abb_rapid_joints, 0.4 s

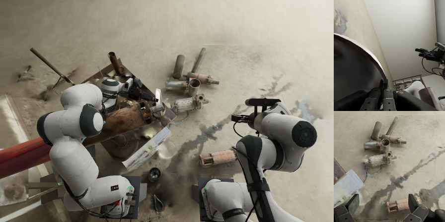R joints -2 -65 -10 -162 -6 127 -7, 351 -368 410, 50 0 -86, -1 -100 -1, 89. L joints 14 32 -10 -109 -67 84 67, 518 80 253, -27 -96 -8, -29 0 96, 4. Camera 55 -12 1121, 41 2 -91, 2 -100 -2
T_ROB_R: MoveAbsJ [-2.5,-64.8,-10.1,-161.9,-5.6,127.1,-6.7], vmax, fine, tool0;
T_ROB_R: g_MoveTo 89.2;
T_ROB_L: MoveAbsJ [13.6,32.0,-10.0,-109.2,-66.9,84.4,67.4], vmax, fine, tool0;
T_ROB_L: g_MoveTo 3.9;

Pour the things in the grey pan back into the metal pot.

T_ROB_L: MoveAbsJ [19.5,40.9,-10.7,-106.8,-70.3,74.0,76.8], vmax, fine, tool0;
T_ROB_L: g_MoveTo 0.0;
